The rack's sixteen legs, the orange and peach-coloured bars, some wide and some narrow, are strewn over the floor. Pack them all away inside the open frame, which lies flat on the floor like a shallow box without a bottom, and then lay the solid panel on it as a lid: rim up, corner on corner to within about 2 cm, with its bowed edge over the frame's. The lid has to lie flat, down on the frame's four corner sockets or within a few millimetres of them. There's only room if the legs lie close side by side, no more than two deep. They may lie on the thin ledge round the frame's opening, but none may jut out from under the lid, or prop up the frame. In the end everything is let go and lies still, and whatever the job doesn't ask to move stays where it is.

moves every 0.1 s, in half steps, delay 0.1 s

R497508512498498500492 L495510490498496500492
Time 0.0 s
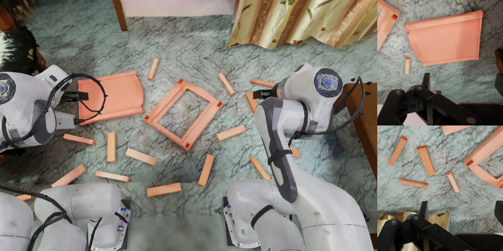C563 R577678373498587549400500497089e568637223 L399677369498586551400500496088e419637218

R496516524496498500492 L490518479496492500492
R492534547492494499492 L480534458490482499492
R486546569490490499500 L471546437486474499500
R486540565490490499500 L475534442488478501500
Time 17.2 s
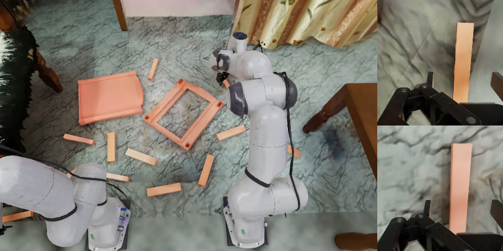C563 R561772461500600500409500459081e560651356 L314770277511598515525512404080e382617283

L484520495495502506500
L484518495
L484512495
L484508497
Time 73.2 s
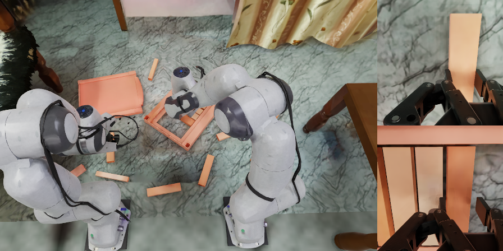C563 R496770405500600500441500419045e545628332 L406773361501600500401501485035e414612303

R496504504 L502496498
R496502504 L502496498
R494486505 L502482498
R494472505 L502468498
R500450502500496502500 L500436498
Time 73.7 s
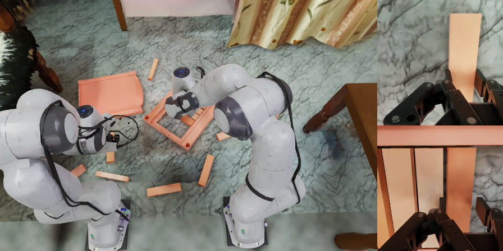C563 R496770405500600500441500419045e545628332 L406773360501600500401501485035e414612302

R508432495498494500500 L500408500
R523428484498488500535 L509394517502508500490
R536428475496482500535 L521390534504518500490
R541440469496482500535 L531404541504522498490
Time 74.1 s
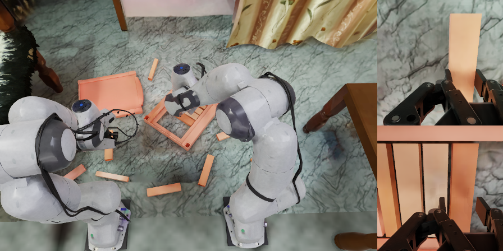C563 R496765407500600502443502418052e546626330 L406764361500600498401500488035e416610291

R552452460496478502523 L547428554504530498490
R558460453496476502511 L563452566502538496490
R548468454494480501500 L557474555500532496490
R548470454496478502500 L563488560498534496490
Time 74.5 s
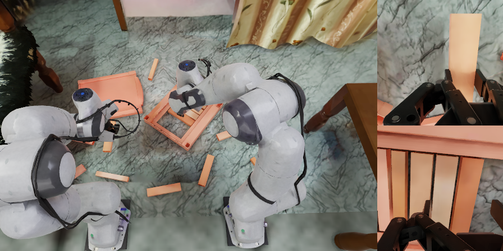C563 R503760406501600502451502413081e550622326 L411753368498600501400498504035e419609281

R548472452496476504500 L569498564496538496490
R538476457496480504500 L557506555494530495490
R544476456496480504500 L565510560494534495490
R548476456498478504500 L572514567494540495490
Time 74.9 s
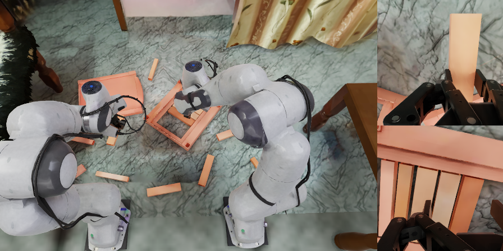C563 R510759403502600501460502409081e553620323 L418750375498600503402497522035e419609284

R536478461497482506500 L560514553494530495490
R540478459497480506500 L567514556494534495490
R544480458497478506500 L573514559494540495490
R550480456499474506500 L583514561494546495490
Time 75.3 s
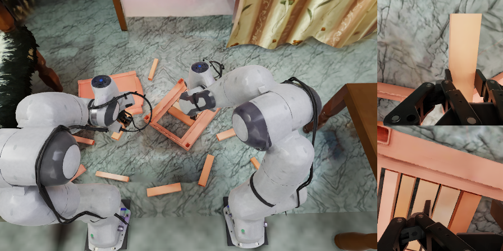C563 R516758401502600500468501405081e555618320 L426750381498600502408497540035e420610290

R556482455499474506500 L591514564494550495490
R560480453500472504500 L593514560494552497490
R560480453500472504500 L593516558494552497490
R558480453500472504500 L592516554494552497490
